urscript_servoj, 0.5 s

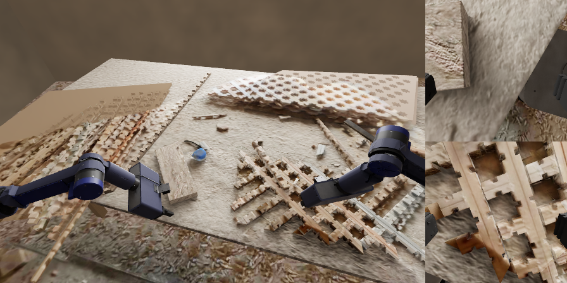R joints -32 46 39 -117 52 96 45, 464 -313 103, 29 5 -96, 19 -98 1, 82. L joints 16 59 -13 -103 -69 64 7, 479 165 84, 13 -46 -88, -96 -26 -1, 82. Base. Camera 132 -1 691, 72 2 -69, 0 -100 -3
servoj([-0.5628, 0.8106, 0.6796, -2.0448, 0.9064, 1.6828, 0.7871]) # right
rq_move(0) # right
servoj([0.2832, 1.0261, -0.2248, -1.8026, -1.2128, 1.1251, 0.1153]) # left
rq_move(1) # left
set_base([0.000, 0.000, 0.0000])

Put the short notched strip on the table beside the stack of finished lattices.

rq_move(2) # right
set_base([0.025, -0.005, 0.0207])
